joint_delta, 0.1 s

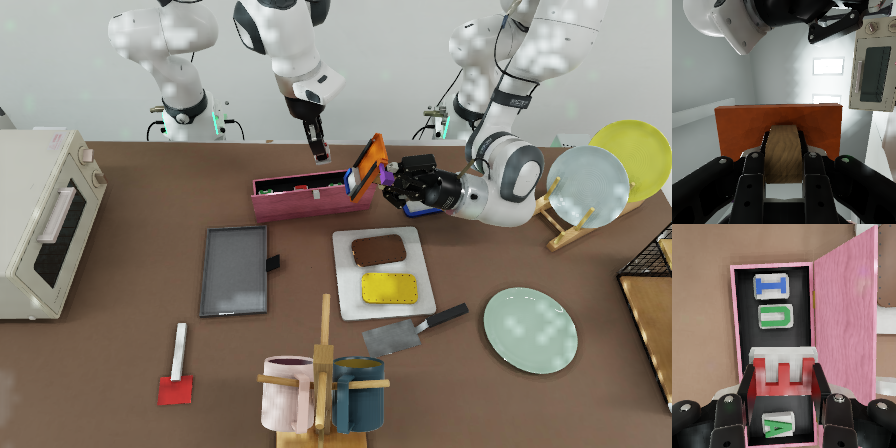R joints 13 -17 31 -137 20 131 -63, 328 -32 174, 0 21 -98, 99 11 3, 42. L joints 16 16 -29 -135 -107 82 -117, 479 75 261, 6 -92 38, 5 -38 -92, 25. Camera 1059 -28 894, -59 3 -81, 2 100 3

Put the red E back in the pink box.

R483542552505402498591460 L500501500501500500500475
